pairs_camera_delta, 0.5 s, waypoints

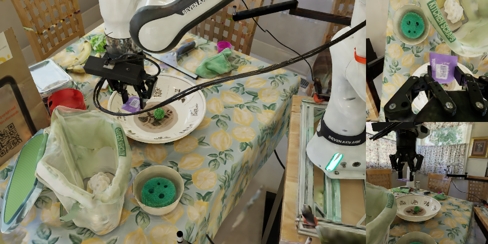R -128 -52 1031, 3 73 68, -93 -22 28, 47. Camera 977, 1 -69 -72

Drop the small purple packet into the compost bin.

position x=-60 y=+47 z=-70 rotation rx=+2.6 ry=-0.8 rz=+2.1 grip=-40
